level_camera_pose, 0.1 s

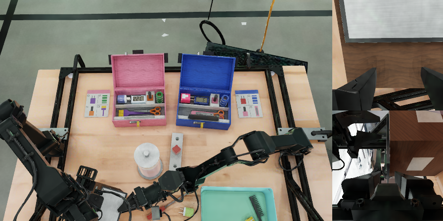R -153 904 69, -89 1 -45, 1 100 0, 24. L -267 877 94, 0 100 0, -26 0 -96, 45. Camera 1033, -1 91 42, 100 1 0
R462726267411501455501600500024 L433719274500600500474500404045

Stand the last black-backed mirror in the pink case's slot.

R460726267410500456500600500021 L430717275499600500474500403044
